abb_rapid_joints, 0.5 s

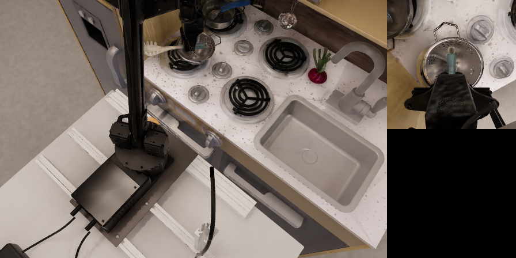R joints 26 19 25 1 43 59, 281 133 46, 2 0 -100, -57 -82 -1, 13. Camera -101 -211 660, 32 27 -91, 65 -76 0
MoveAbsJ [25.9,19.2,24.7,0.6,43.3,59.1], vmax, fine, tool0;
g_MoveTo 13.1;

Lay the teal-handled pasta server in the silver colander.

MoveAbsJ [25.6,19.8,25.0,1.2,43.1,58.0], vmax, fine, tool0;
g_MoveTo 29.2;
